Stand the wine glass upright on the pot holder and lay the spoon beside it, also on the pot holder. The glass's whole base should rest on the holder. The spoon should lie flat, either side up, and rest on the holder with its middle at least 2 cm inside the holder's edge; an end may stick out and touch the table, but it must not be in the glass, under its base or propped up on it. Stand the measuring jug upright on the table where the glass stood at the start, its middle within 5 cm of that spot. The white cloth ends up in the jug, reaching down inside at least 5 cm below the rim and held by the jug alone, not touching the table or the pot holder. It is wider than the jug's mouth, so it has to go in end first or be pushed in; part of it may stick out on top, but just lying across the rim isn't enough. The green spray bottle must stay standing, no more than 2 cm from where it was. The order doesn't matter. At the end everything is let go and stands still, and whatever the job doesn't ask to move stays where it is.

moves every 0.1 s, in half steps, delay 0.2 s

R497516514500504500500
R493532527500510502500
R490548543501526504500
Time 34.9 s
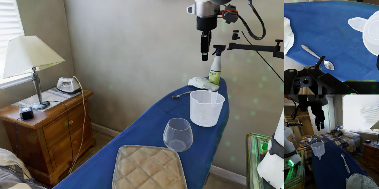C525 R568545445518597517466522409088e638462347

R489560555502540507500
R490560557502556507491
R490556557502564509491
R486550556502570511487
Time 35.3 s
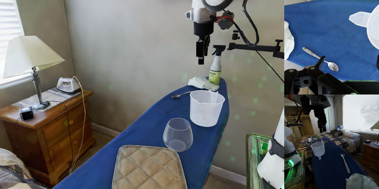C525 R567551449518597516454522414086e634461351

R486544558502572511493
R486542558502574511488
R484542558503574511493
R484544558503574511488
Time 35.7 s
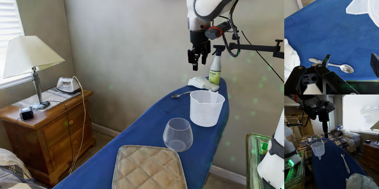C525 R566560456518598511427521435070e625458357

R484544558503574511494
R486544558502574511488
R485542560502574511493
R485542560502576511486
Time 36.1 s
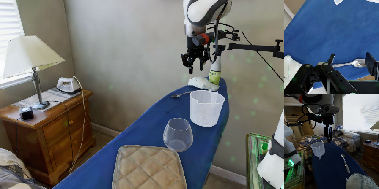C525 R565566462516599506407517466057e617458365

R485544560503576511492
R485544560503574511489
R486544558502574511495
R486544558502574511500
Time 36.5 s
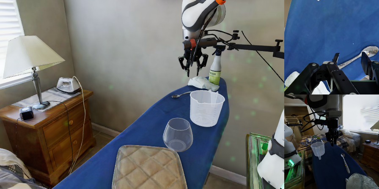C525 R563573469512599502401512503043e610459372

R485544560502574511500
R487544561504574509500
R487546561504574509500
R487554563502574511500
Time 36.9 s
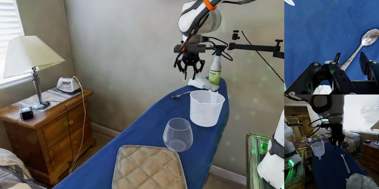C525 R561580475507600500408507539038e604461380

R486562565502574511500
R488580559502558509500
R492594551501542504500
R493586535501524502500
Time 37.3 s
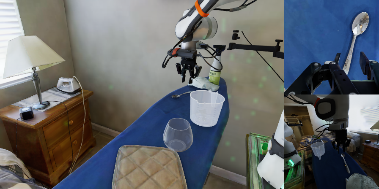C525 R560588482502600499428502569038e599464387

R496572526500514502500
R495542519500508502500
R494518515500506502500
R495502513
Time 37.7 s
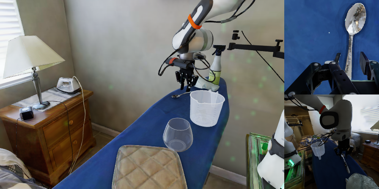C525 R559601486501600499437501578038e593468394

R495496511
R496496509
R496496507
R496498507
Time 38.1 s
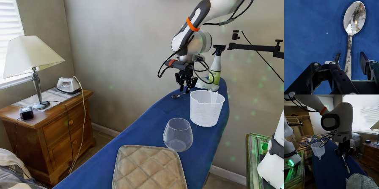C525 R559602487502600499438501578038e592469396

R497500503
hold
hold
hold
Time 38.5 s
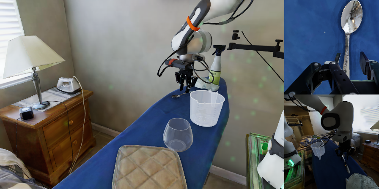C525 R559601488501600500438501579038e592469396

R500508500
R500514500
R502516500
R502518500
R502518500
R500516500
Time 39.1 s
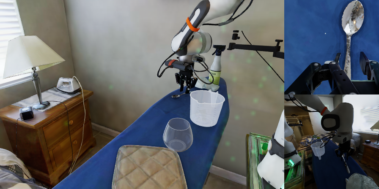C525 R559603487501600499439501579038e591469397

R500516500
R500516500
R500514500
R502514500
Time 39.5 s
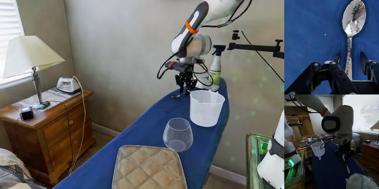C525 R559605487501600499439501580038e591470398

R502512500
R502512500
R502512500
R500512500
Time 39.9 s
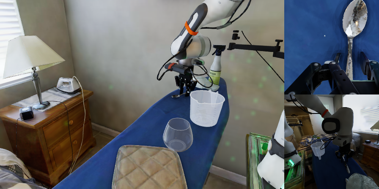C525 R559607487501600499440501580038e590471398

R500514498
R502516499
R502520499
R503522497
R503526497
R503528497
R500500500500500500500
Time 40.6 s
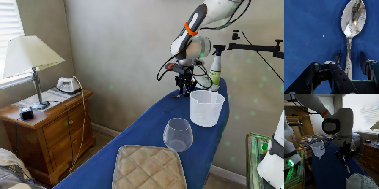C525 R559607488500600499440501580038e590471399

hold
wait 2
R503498497500500500490
R503496495500500500490
R504496493500500500465
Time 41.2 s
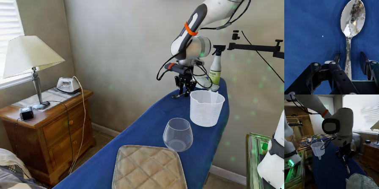C525 R559607488500600500440500580037e590471399

R506498493500500500473
R506498493500500500476
R506498493500500500486
R506498493500500500492
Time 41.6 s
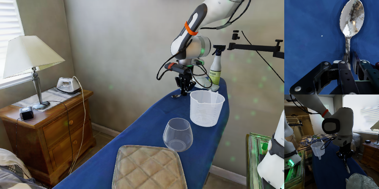C525 R559607488500600500440500580012e590471399

R506498493500500500492
R506498493500500500492
R506498493
R504498493
R504498493
R502498492
R502480492
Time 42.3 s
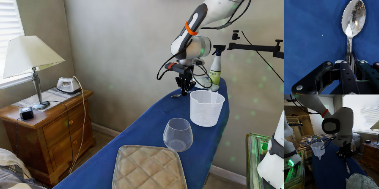C525 R559607488500600500441500580009e590471398

R500460492
R484442471
R469428451
R445430413
R431434385
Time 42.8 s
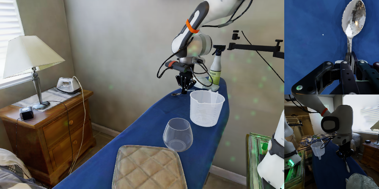C525 R558604487499600500441499581009e592469396

R423446360
R421454349
R424462346
R428466347
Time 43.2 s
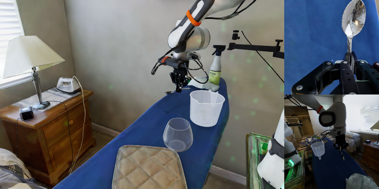C525 R546596472498600500441499581009e595464386

R432470348
R433472350501496496492
R437474351503486497492
R437476353503476495492
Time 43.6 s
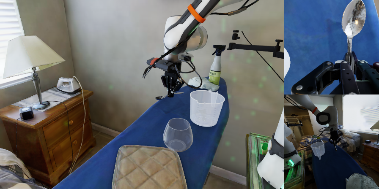C525 R533593449498600499440500580009e599461377

R439478353503464495492
R439480353505456495492
R441482354505450495492
R443484354505448495492
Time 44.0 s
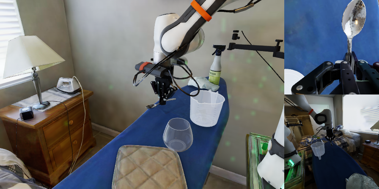C525 R521591425499600499430501572009e602459370

R444486357505446495492
R444490357505444495492
R446494357505444495492
R444498357505442495492
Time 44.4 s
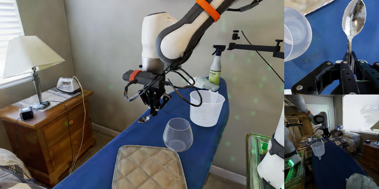C525 R511591401500600500415500552009e602459365

R444504359505442495492
R440512358505442495492
R437528369505452495492
R437542378503460497492
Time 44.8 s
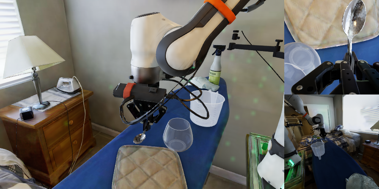C525 R505591380501600501405500530009e601459362

R445560413503474497492
R452576445502486499492
R459572474502494500492
R465564492
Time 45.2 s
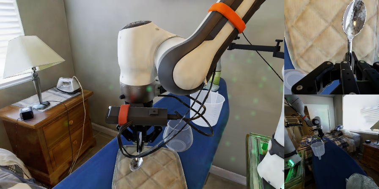C525 R500597359502600503400502508009e593461361

R468540496
R469520499
R471506501
R471500501
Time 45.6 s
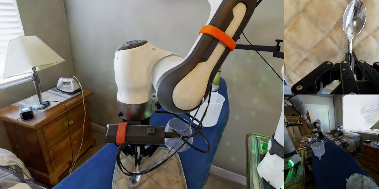C525 R499606356503600502400503507009e585463362

R477500501
R483502502
R485502501
R485502501
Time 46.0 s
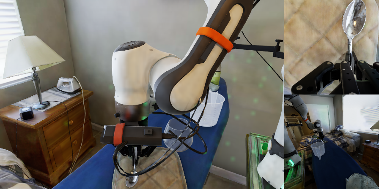C525 R497606356502600503400502507009e584464362

R485502501
R485502501
R487502501
R489502502
R492502500
R496502499
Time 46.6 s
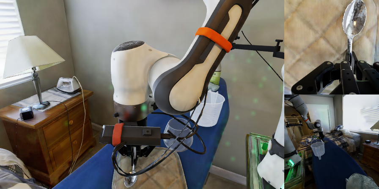C525 R496606357502600503400502507009e584464362

R496502499
hold
hold
hold
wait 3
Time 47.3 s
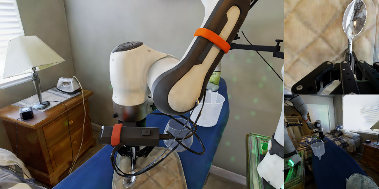C525 R495606357502600503400502507009e583464363

R500506500
R500512500
R500512500
R500514500
R498514500
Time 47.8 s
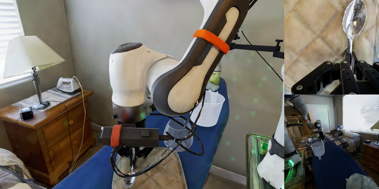C525 R495607357502600504400502506008e582464363

R499512498
R499512498
R499510498
R500512500
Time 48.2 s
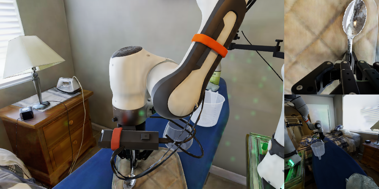C525 R495609357502600504400502506008e581465363

R500514500
R500516500
R500500500
hold
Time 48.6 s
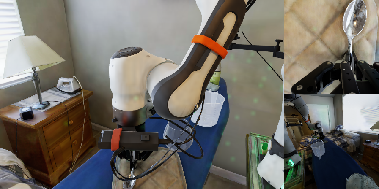C525 R495609357502600504400502506008e580465363

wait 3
R502496500500500500514
R502492500500500500506
R502492500500500500521
R502492500500500500512
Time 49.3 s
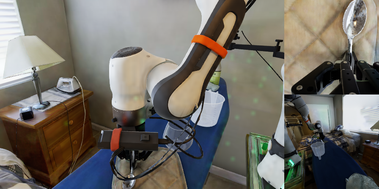C525 R495609357502600504400501506013e580465363

R502494500500500500513
R502494499
R504494499
R504494499
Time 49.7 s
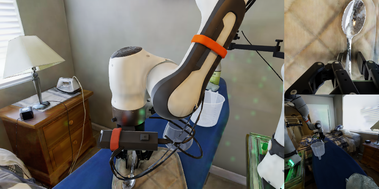C525 R495609357501600504400501506030e581465363

R504494499
R504494499
R504494499
R504494499
R504494499
R504474499
R504454499
R523422508
R542396514
R576382533499498496500
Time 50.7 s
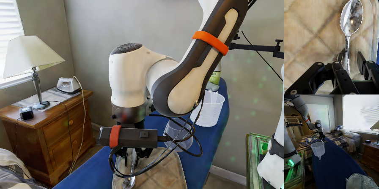C525 R494606357501600504400501507030e584464362

R610378549499500494500
R640390569498504481508
R655402581496508472508
R658422586494510466506
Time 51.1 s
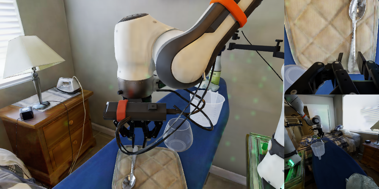C525 R502589361505600504400504508031e598460360

R656438585492510463500
R641466573493508469500
R625488563494506476500
R591514543496504485500
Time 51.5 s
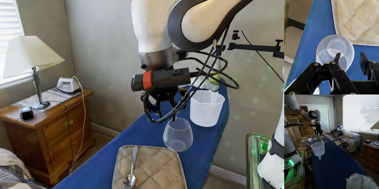C525 R524576374523597502403522514038e615458357

R563530528498500491500
R537526517
R521518513
R511510515
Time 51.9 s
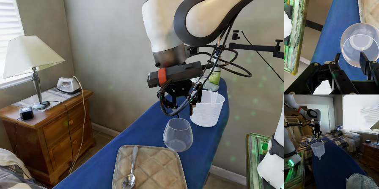C525 R537577379531595498406531516039e621458357

R504506515
R504506515
R504506515
R504506515
R504506515
R504506515
R503506515
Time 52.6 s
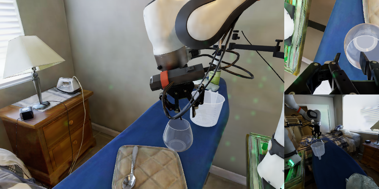C525 R538578379532595498407532516039e621458356

R502504511
R501502506
hold
hold
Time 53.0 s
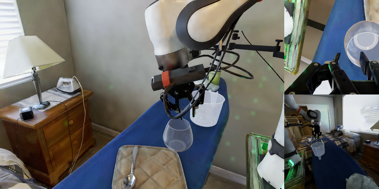C525 R539579380532595498406531515039e621458356

hold
hold
hold
hold
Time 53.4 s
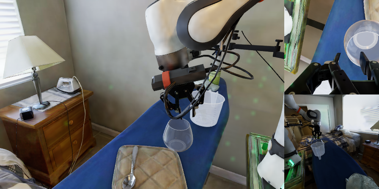C525 R539579380531595499406531515039e621458356

R507514496
R514528491
R521548491
R525562492
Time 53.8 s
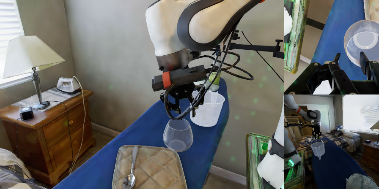C525 R539579380531595499406531515039e621458356

R522560493
R517554496
R507536498
R500522498
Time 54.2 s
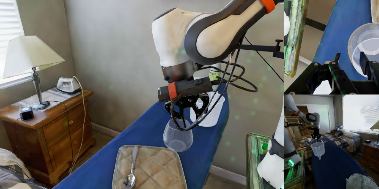C525 R543587380530595500406530514039e621458356

R496512499500502498462
R494508499500502498462
R494506499500502498465
R496506499499502498476
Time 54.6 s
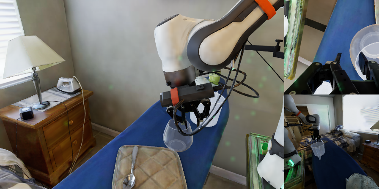C525 R544590379530595500406530514030e620458356

R496506499499504498486
R496506499499504496495
R496506499499504496495
R496506499499504498495
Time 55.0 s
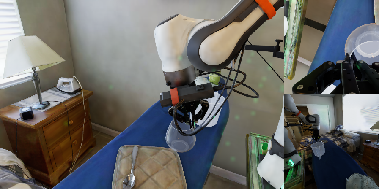C525 R544590379530595500405530514006e620458356

R496506499
R496506499
R496506499
R496506499
R496486499
R496464499
R485436478
R472410454
R448408407
R432416366
R422446339
